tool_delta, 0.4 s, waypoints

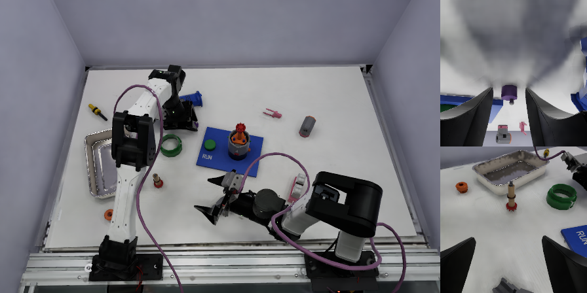R -39 858 335, -91 0 41, 41 -1 91, 85. L -94 955 638, 17 99 0, -4 0 100, 41. Camera 969, 0 87 50, 100 -1 0

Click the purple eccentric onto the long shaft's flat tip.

R500500500500500500501 L500501499500500500459
